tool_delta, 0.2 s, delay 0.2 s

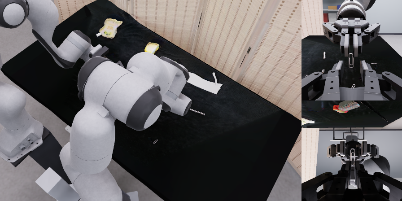R -111 941 722, -78 17 60, -60 0 -80, 7. L -131 974 736, 78 17 -60, -61 -1 -80, 28. Camera 1130, 0 84 54, 100 0 0

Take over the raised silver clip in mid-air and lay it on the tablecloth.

R500500500500500500494 L499499500500499500499
